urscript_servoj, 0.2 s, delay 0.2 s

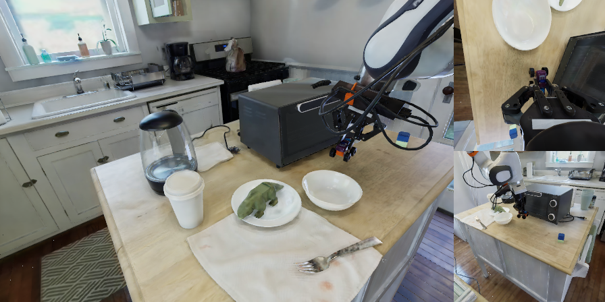R joints -14 15 -1 -132 11 159 60, 565 -143 97, 22 2 -97, 97 12 23, 26. Camera 297 468 413, 71 -52 -47, -62 -78 -8
servoj([-0.2462, 0.2611, -0.0131, -2.3013, 0.1900, 2.7767, 1.0406])
rq_move(181)

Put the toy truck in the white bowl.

servoj([-0.2309, 0.2153, -0.0306, -2.3292, 0.1681, 2.7392, 1.0701])
rq_move(254)
